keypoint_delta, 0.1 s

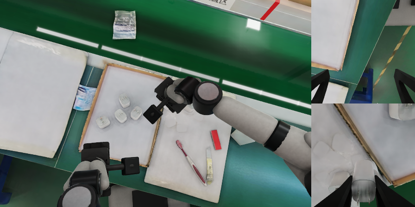R 118 682 203, 1 100 1, -71 0 70, 30. L -90 647 -12, 0 100 0, 9 0 -100, 89. Camera 796, 10 96 28, 99 -11 0

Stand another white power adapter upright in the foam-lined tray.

R462501511476501517520501477
